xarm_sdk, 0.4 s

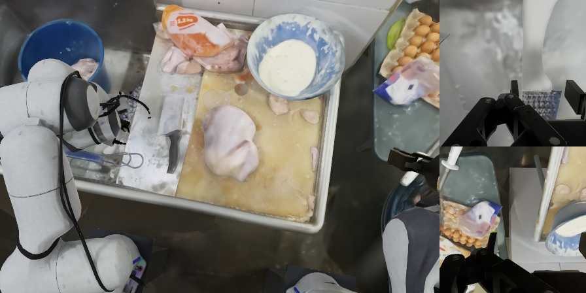R 349 -360 631, 46 0 -89, 0 100 0, 88. L 453 467 41, 0 -1 -100, 20 98 -1, 56. Camera 119 9 1345, 24 4 -97, 18 -98 0
right.set_servo_cartesian([349.2, -359.8, 631.4, -179.9, 27.6, 180.0])
right.set_gripper_position(850)
left.set_servo_cartesian([452.6, 467.4, 41.0, -179.6, 0.0, 168.5])
left.set_gripper_position(540)

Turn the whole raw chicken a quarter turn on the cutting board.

right.set_servo_cartesian([349.2, -359.8, 631.4, -179.9, 27.7, 180.0])
left.set_servo_cartesian([448.8, 466.7, 189.2, -179.4, -0.4, 168.5])
left.set_gripper_position(421)
